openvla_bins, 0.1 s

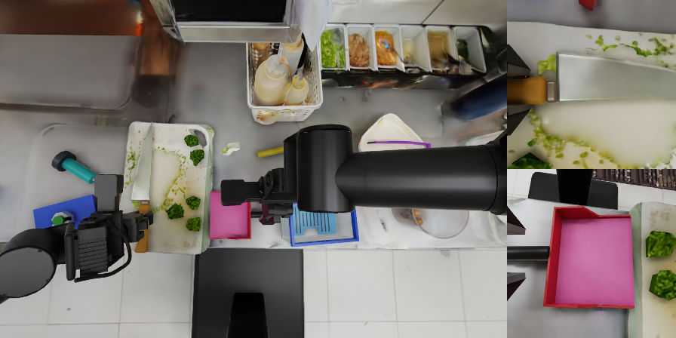R 27 103 628, -22 39 90, -8 -92 38, 38. L -297 127 664, -1 -7 100, 100 -1 1, 29. Camera 707, 1 -14 -99

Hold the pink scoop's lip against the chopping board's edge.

128 129 129 128 128 128 89 128 128 128 128 128 128 67
